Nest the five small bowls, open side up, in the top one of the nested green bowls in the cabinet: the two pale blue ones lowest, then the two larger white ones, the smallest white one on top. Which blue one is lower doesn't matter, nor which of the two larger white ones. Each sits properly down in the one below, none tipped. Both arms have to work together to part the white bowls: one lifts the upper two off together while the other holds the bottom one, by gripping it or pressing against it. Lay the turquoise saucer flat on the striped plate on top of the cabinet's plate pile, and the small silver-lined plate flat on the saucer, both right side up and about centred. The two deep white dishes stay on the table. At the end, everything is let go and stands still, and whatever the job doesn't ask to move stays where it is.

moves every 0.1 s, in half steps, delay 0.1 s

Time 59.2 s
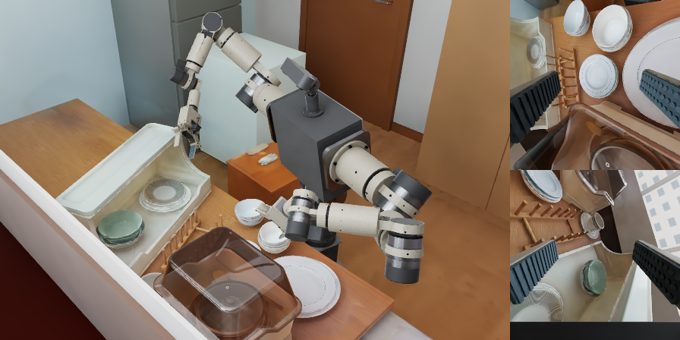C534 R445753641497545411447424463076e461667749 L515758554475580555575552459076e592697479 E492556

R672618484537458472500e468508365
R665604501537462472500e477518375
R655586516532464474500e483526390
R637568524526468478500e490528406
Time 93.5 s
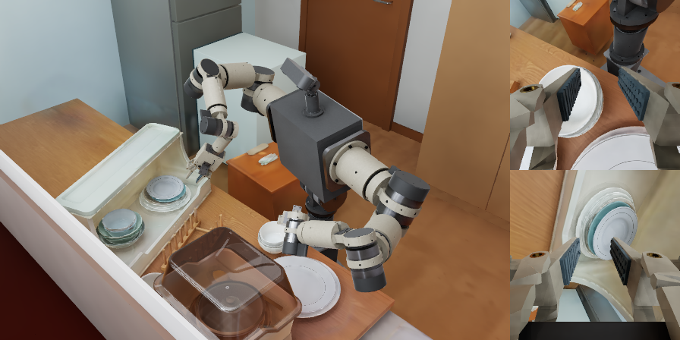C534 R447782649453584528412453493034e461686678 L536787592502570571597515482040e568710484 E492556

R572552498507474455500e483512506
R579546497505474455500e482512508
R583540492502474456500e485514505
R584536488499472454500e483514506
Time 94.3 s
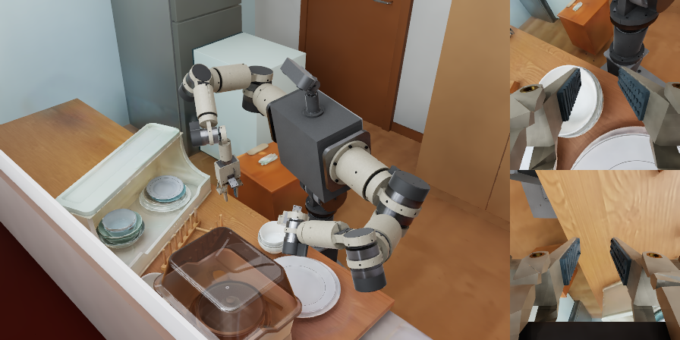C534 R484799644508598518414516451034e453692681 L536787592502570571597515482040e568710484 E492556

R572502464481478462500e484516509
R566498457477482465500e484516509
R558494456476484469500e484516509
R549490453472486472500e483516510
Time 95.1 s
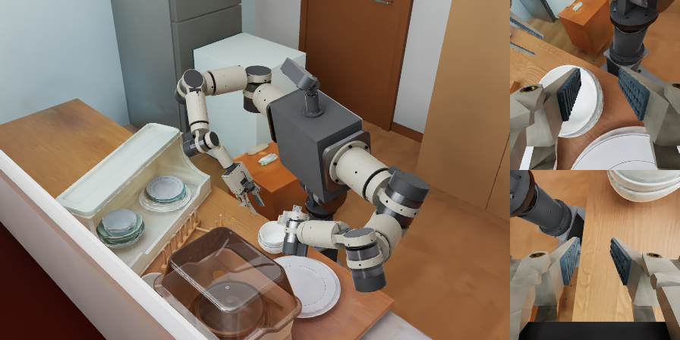C534 R508796623551585488441524423034e446699685 L536787592502570571597515482040e568710484 E492556

R505490455476496490500e488514508
R497492458477498493500e489514506
R494494461479502494500e490512509
R490496466482502497500e491512507
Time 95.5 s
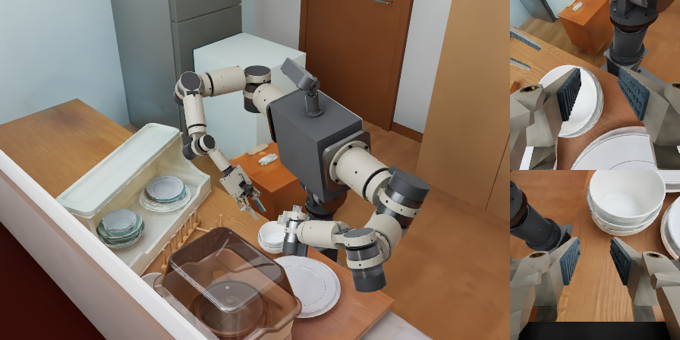C534 R509794612557578473444512418034e443702687 L536787592502570571597515482040e568710484 E492556

R488498470486502499500e493510506
R489498474487502499500e494508504
R487500480489502500500e494506504
R489500485491500501500e496506505
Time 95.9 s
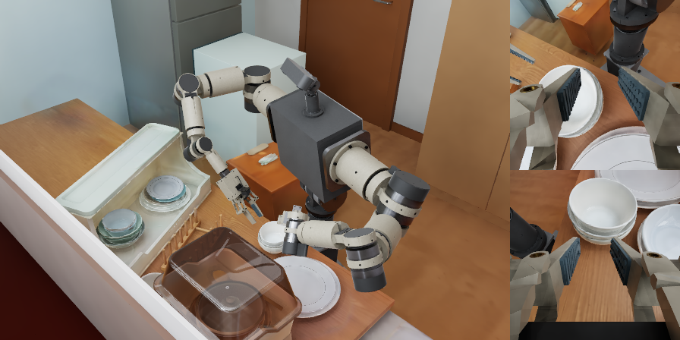C534 R506793606557573463443503418034e442704688 L536787592502570571597515482040e568710484 E492556

R493500491495500502500e497504503
R496500494e499502502
Re499500502
hold
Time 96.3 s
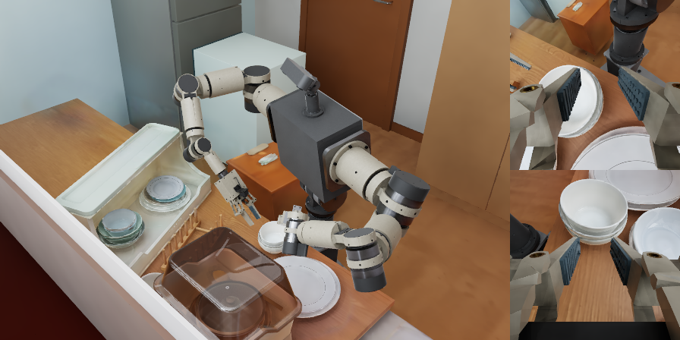C534 R505793604556573461443500418034e441705689 L536787592502570571597515482040e568710484 E492556

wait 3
R500504500 L500502500500500500494
R500506500 L500504500500500500494
R503510499 L500510500
R503516497498500499500 L498516499
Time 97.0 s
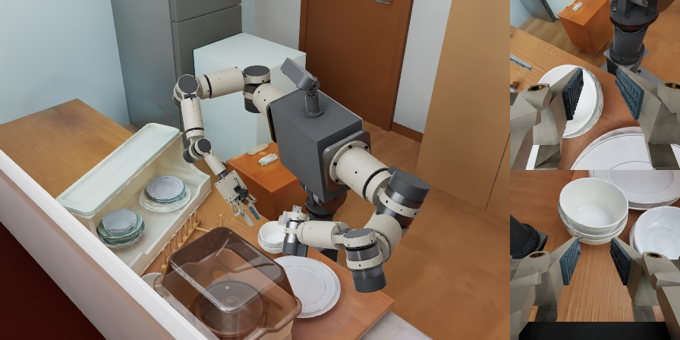C534 R505794603557572461442500418034e441705689 L536788592502570571597515482035e568711484 E492556

R503518497 L497520501e498532495
R503518499 L497520501e498536495
R503514499 L499512502
R503512499 L500512500
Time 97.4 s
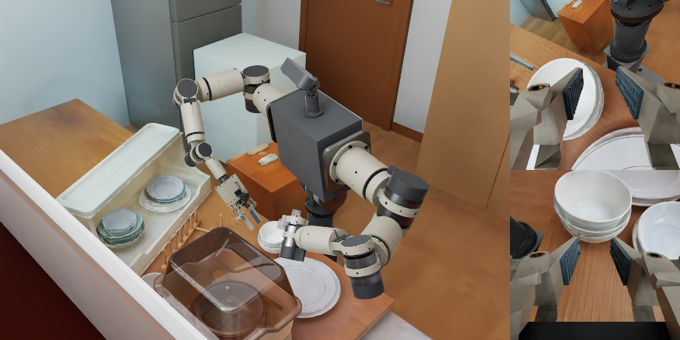C534 R506798603557572460442500418034e441709688 L536792592502570571597515482035e567716484 E492556

R503514499 L498514499
R503516499 L498514499
R503510499 L498510499e501522496
R503508499 L500508500e501524496
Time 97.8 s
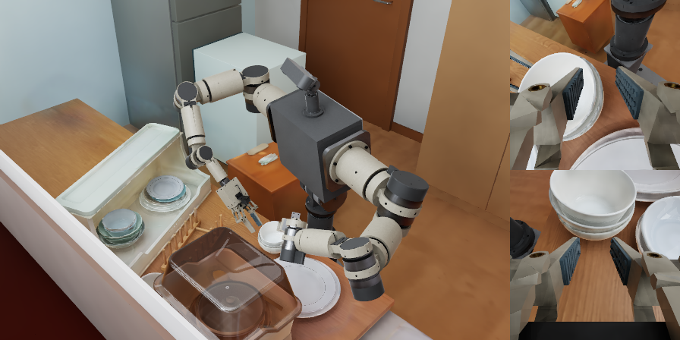C534 R506801603557572460442500418034e441711687 L535794592502570571597515482035e567718483 E492556

R503510499 L499510502
R503510499 L497510501
R501508498 L500510500
R500506500 L500506500
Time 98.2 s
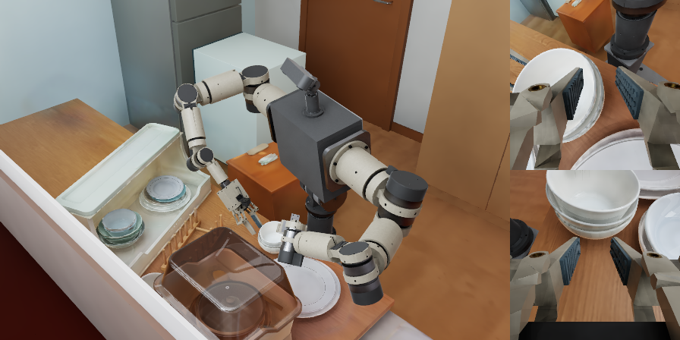C534 R507803602557572460442500418034e441713686 L535796592502570571597515482035e567722483 E492556

R502506501 L500504500499502502465
R503506499 L500504500499502502465e503520497
R503506499 L500504500502500501478e504524495
R501506498 L497504501502500501495
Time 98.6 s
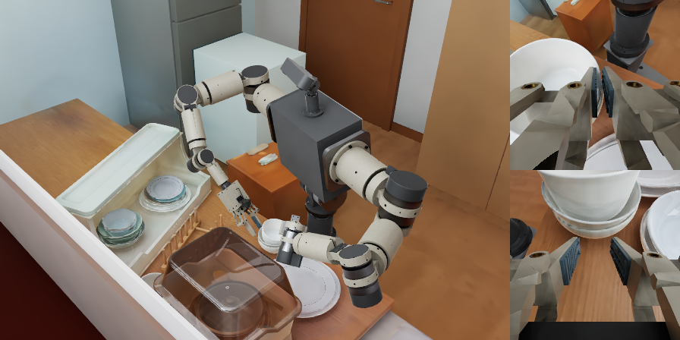C534 R507804602557572460442500418034e441714686 L535797592502570571597516481006e567724483 E492556

R501506498 L500504500500500500495
R503506499 L500504500500500500495
hold
hold
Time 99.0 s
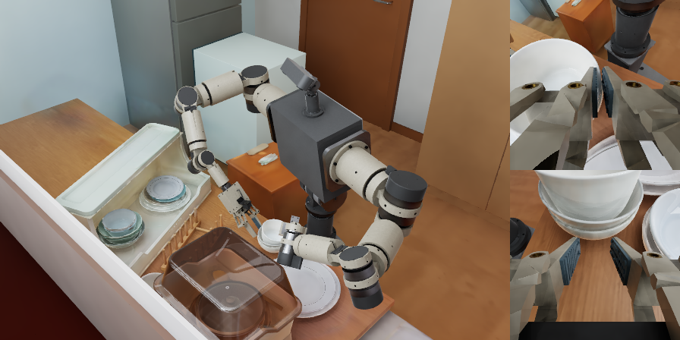C534 R507805602557572460442500418034e441715685 L535798592502570572597516482006e567725483 E492556

R501502498 Le503516499
R503504499 L500502500e503520499
R503504499
R503504497
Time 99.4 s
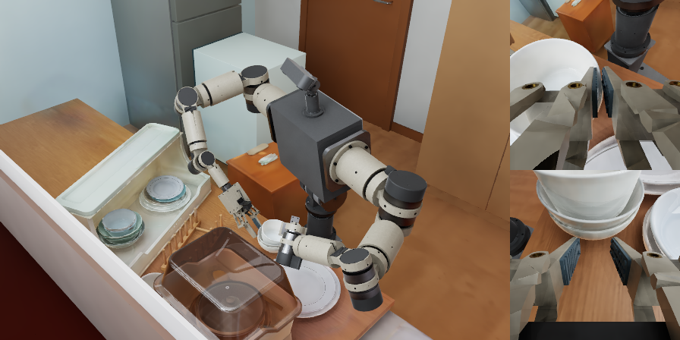C534 R508806602557572460442500418034e441715685 L535798592502570572597516482006e567727483 E492556

R503504499
R503502499
R503502497
R503502497
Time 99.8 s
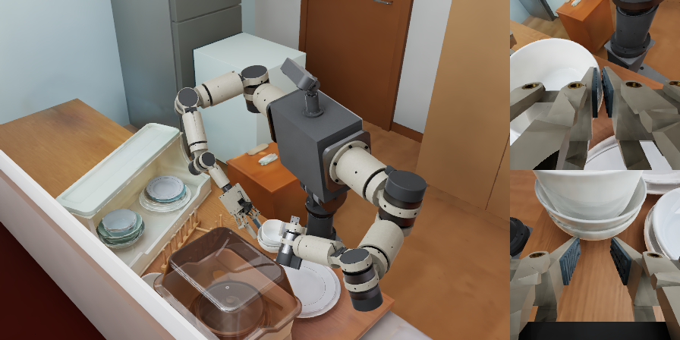C534 R508807601557572460442500418035e441716685 L535798592502570572597516481006e568727483 E492556

Le503520499
R503500499 Le504520500
hold
hold
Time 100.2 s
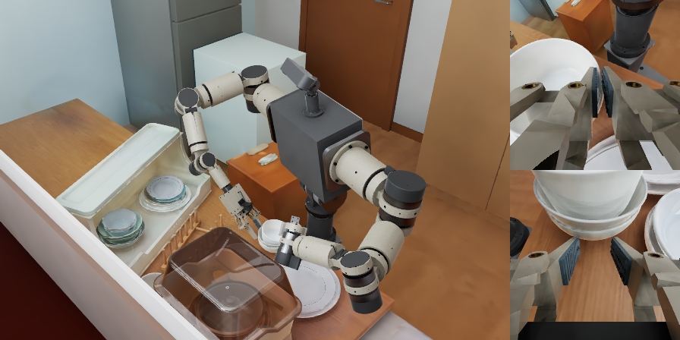C534 R508807601557572460443500418035e441716684 L535798592502570572597516481006e568729482 E492556

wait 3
L498496499
R503500497 L498490499
R503500497 L498488499
L498484499
R503500499 L498480499
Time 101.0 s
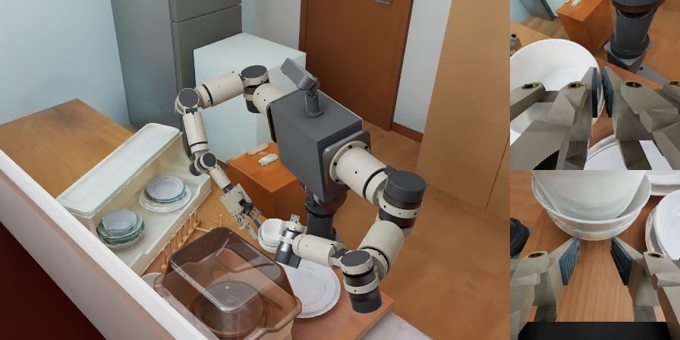C534 R509807601557572460443500418035e442716684 L535796592502570572597516482006e568728482 E492556

L498488499
R501500498 L498490499e503512499
R501500498 L500486500e503512497
R503500499 L500486500
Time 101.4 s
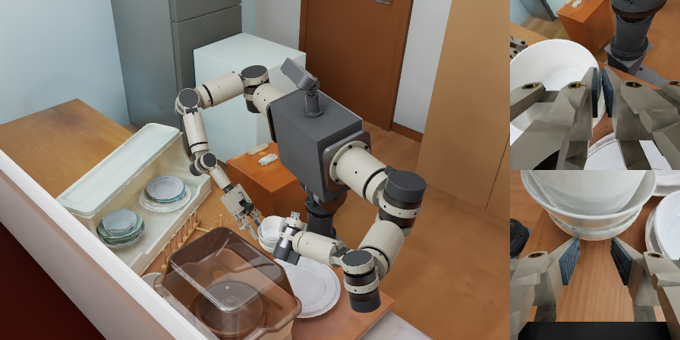C534 R509807600557572460442500418035e442716683 L535793592502570572597516482006e569728482 E492556

L498488499
L498488499
R503500499 L500488500
L500490500
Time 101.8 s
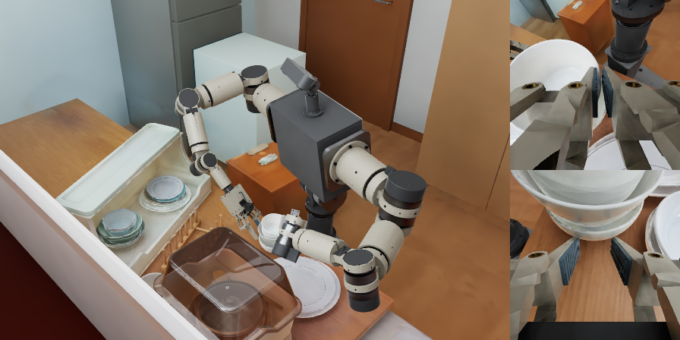C534 R510807600557572460442500418035e442716683 L535791592502570572597516482005e569727482 E492556

L498496499
L498496499e500514500
R501500498 L498492499e503514499
L500492500
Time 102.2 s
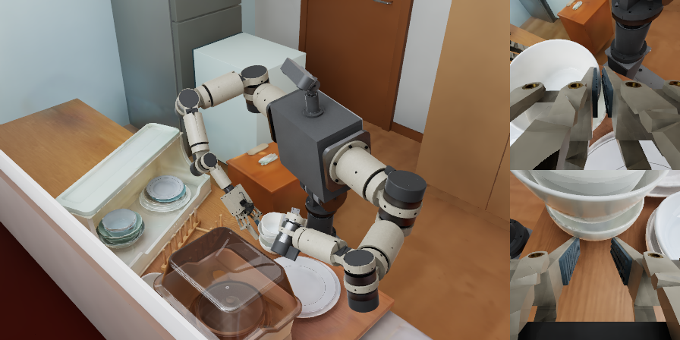C534 R510807600557572460442500418035e442716683 L535789592502570572597516482005e569728482 E492556

L500494500
L498494499
L498494499
L498494499
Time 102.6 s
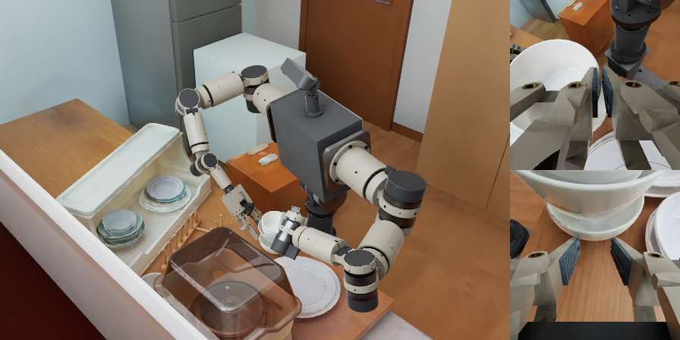C534 R510807600557572460442500418035e442716683 L535788592502570572597516482005e569727482 E492556

R501500498 L500496500
L500496500
L498494499e500514500
L498494499e500516500
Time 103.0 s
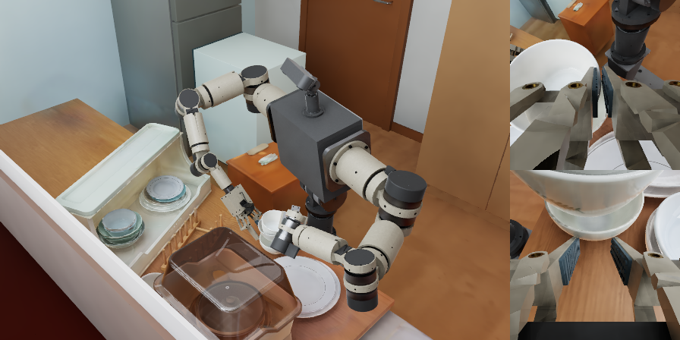C534 R510807600557572460442500418035e442716683 L535787592502570572597516482005e569727482 E492556

L500496500
L498496499
hold
R502500501 L498496499
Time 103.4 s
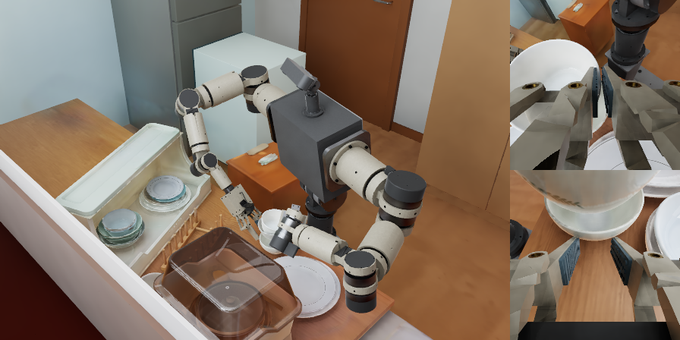C534 R510807600557572460442500418035e442716683 L535786592502570572597516481005e569729482 E492556

L500496500
L500496500
hold
hold
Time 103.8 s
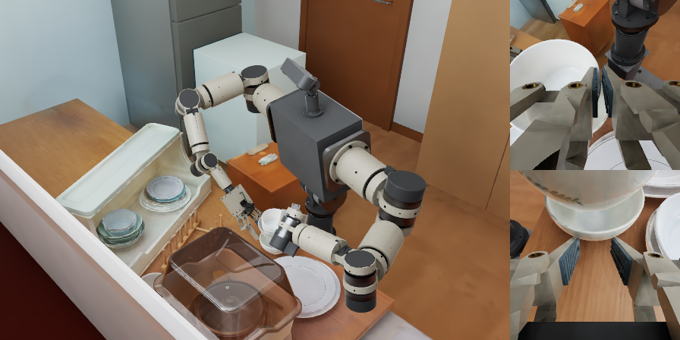C534 R510807600557572460442500418035e442716683 L535785592502570572597516482005e569728482 E492556

hold
hold
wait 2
L498494493
L498488488
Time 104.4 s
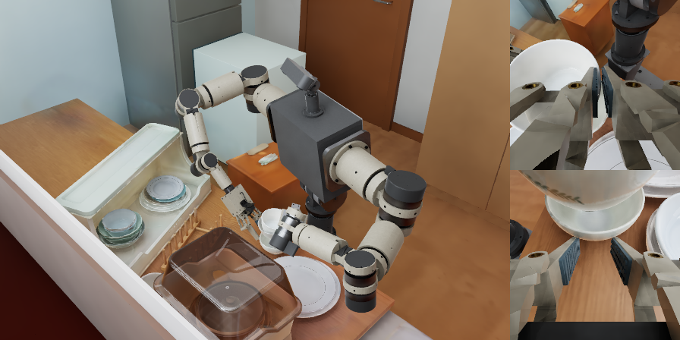C534 R510807600557572460442500418035e442716683 L535785592502570572597516482005e570728481 E492556

L499476476
L500466461
L497456447500502500496
L497448437
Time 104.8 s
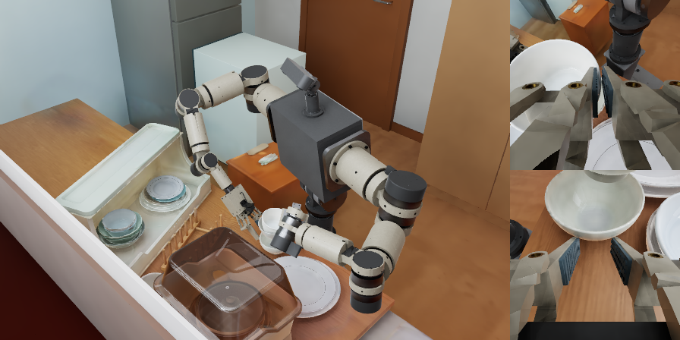C534 R510807600557572460442500418035e442716683 L535779585503570572597515481005e574726479 E492556

L497446432499502502496
L496448429
L496456440
L498462450501502503496
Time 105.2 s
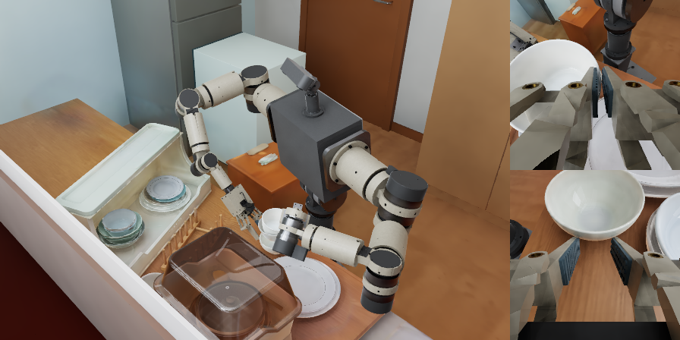C534 R510807600557572460442500418035e442716683 L535768570504570571597515479005e582722476 E492556

L498474467
L497484480
L500490489
L499496497
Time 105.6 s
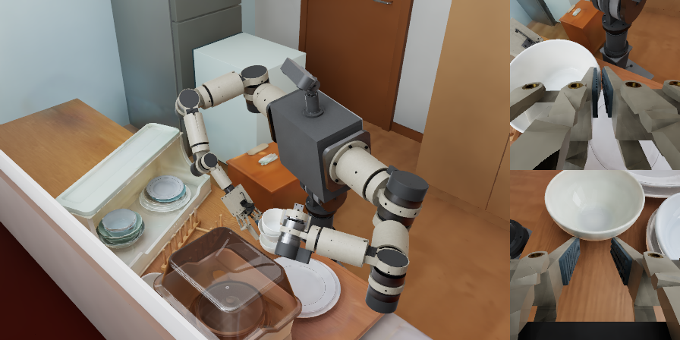C534 R510807600557572460442500418035e442716683 L535763564505570571596516479005e585721475 E492556

hold
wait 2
R500492500
R498482499
R497470501
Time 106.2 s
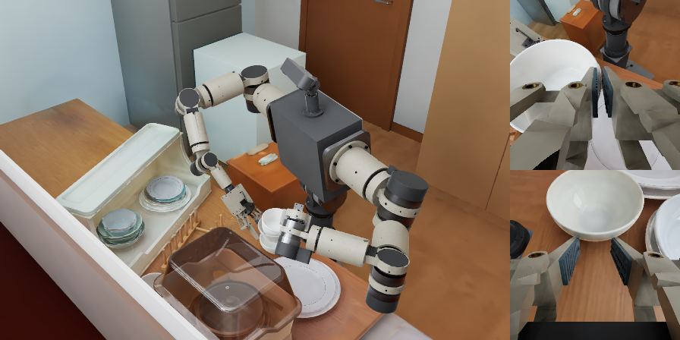C534 R510806600557572460442500418035e442715683 L535762563504570571596516479005e585720475 E492556

R499462504
R505464504497498501500
R509468504496496500500
R516480504496494500500
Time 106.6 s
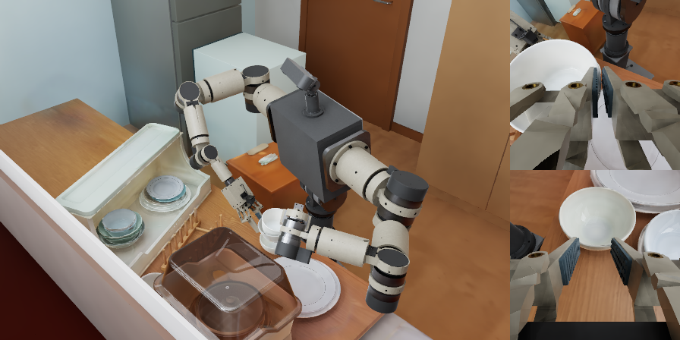C534 R511798601557572460443499418035e443709684 L535762563504570571596516479005e585720475 E492556

R522492504495492502500
R526494504497492503500
R526496504497492501500
R514498503497494501500
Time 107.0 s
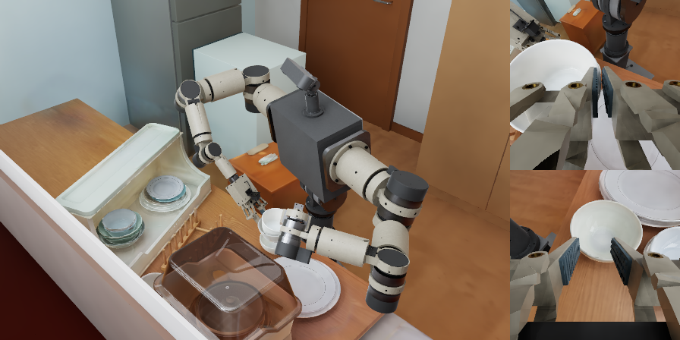C534 R516796602558571461448496415035e443708684 L535762563504570571596516479005e585720475 E492556

R516498504497494501500
R524496505496492500500
R514498501
R514498501497496501500
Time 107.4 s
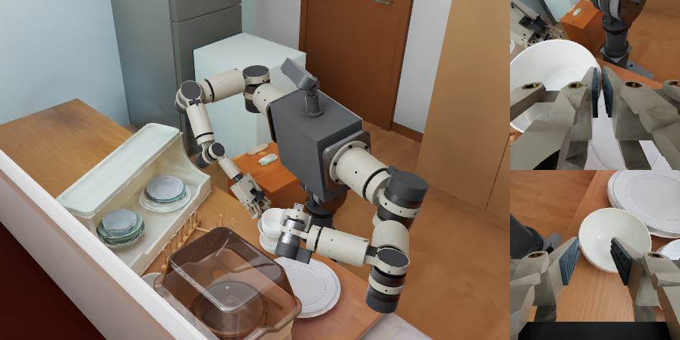C534 R520795603560571462452494412035e444708683 L535762563504570571596516479005e585720475 E492556

R524496505495492502500
R516498504497494501500
R516498502497496501500
R523496503495492502500
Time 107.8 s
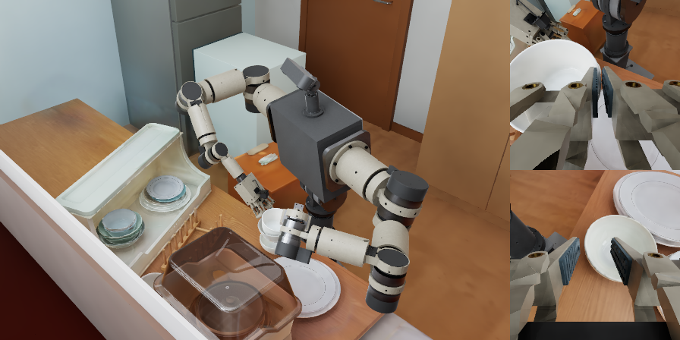C534 R523795603561570463456491411035e445709682 L535762563504570571596516479005e585720475 E492556

R514498503497494501500
R512500503498496499500
R518502503497494501500
R514508501
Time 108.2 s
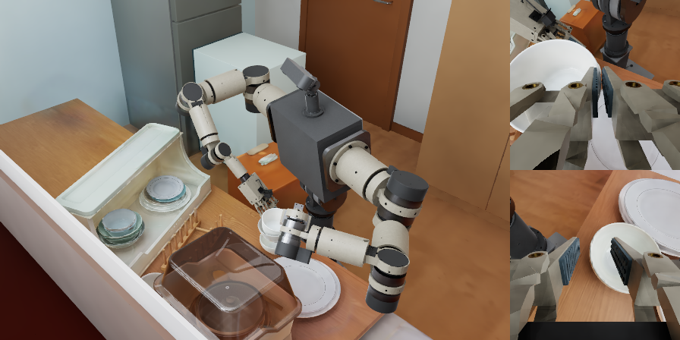C534 R527795604562570464460489409035e446709681 L535762563504570571596516479005e585720475 E492556

R510514502497496501500
R504518500
R501522498
R499524497
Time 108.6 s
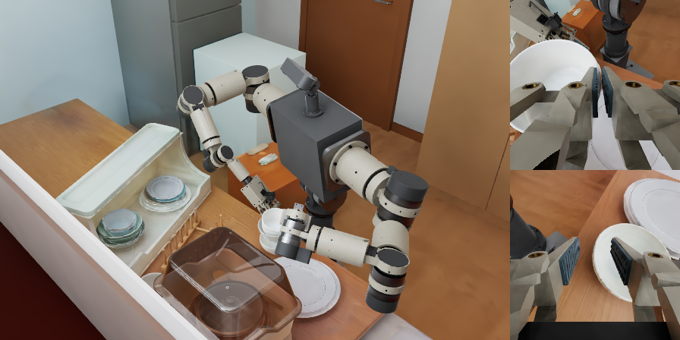C534 R529798604562570465462487408035e446712679 L535762563504570571596516478005e585720475 E492556

R499524497
R501518498500500500464
R501514498500500500464
R499510497500500500477
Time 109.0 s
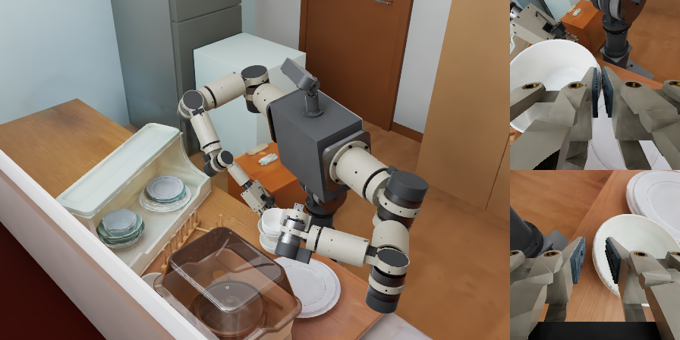C534 R529803603562570465462488408013e446716678 L535762563504570571596516478005e585720475 E492556

R500504500
R500498500
R500494500
R496478500
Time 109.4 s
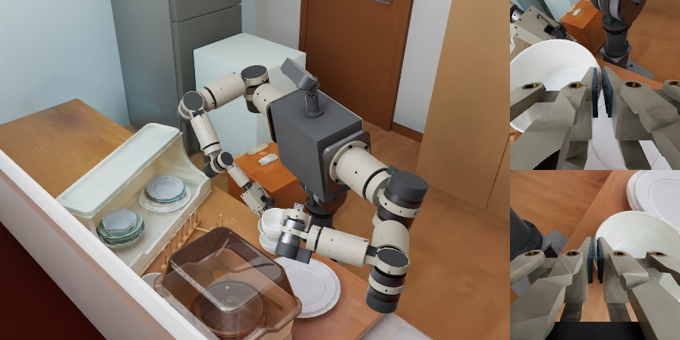C534 R529803603562570465462488408003e446716678 L535762563504570571596516478005e585720475 E492556

R492462499500504500497
R480446496500512500497
R469434496500518500497
R455426495499524502497
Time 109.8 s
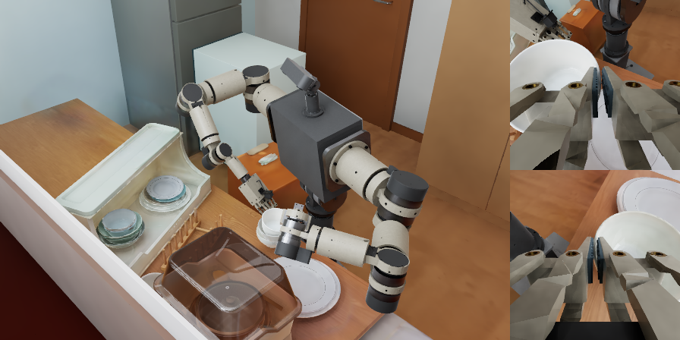C534 R526793603560570461456488411003e445708682 L535762563504570571596516479005e585720475 E492556

R446420496499530502497
R450430495500528500497
R455440495500524500497
R465456497497518501497
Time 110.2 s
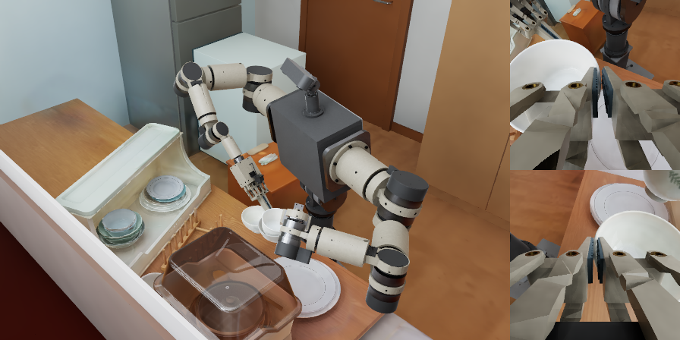C534 R515778602551570449438489422003e445693691 L535762563504570572596516479005e585720475 E492556

R479474498499510502497
R492488499
R498496499
hold
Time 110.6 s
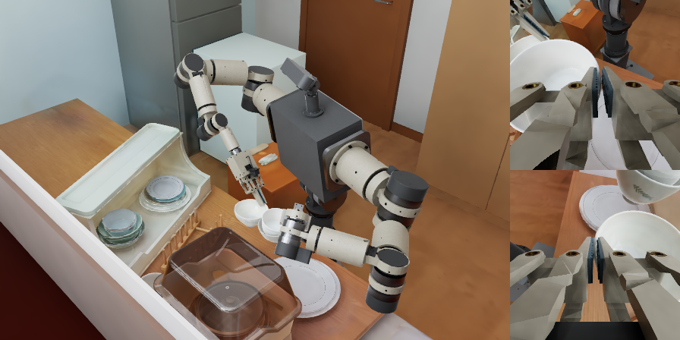C534 R511773602546570446433488427003e446687695 L535762563504570572596516478005e585720475 E492556

hold
R494498493498502499497e497504501
R479494470496510499497e499504497
R460488443494522498497e504504491
R438482422491532496497e503506486
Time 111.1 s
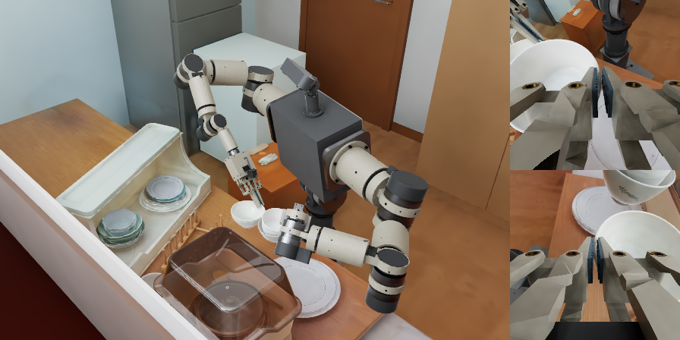C534 R508772597543569442428487432003e446688695 L535762563504570572596516478005e585720475 E492556

R414478408489540496497e505508483
R391478401490546498497e506510479
R369476401490554498497e510510476
R350474411489558496497e508514475
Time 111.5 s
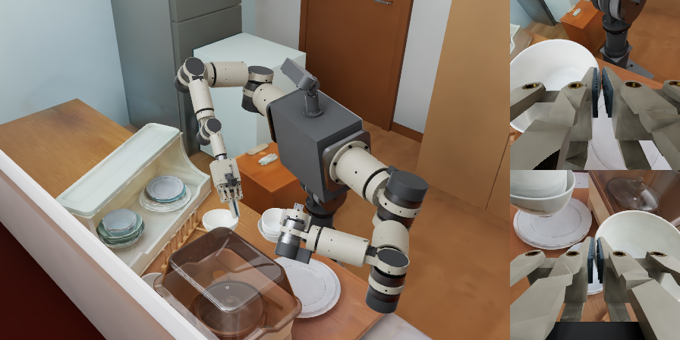C534 R485767576521562425409485461003e448690691 L535762563504570572596516478005e585720475 E492556

R335478428491562496497e508516475
R326484450493566497497e511516472
R327492475495566496497e513516473
R332500500498566493497e513516473
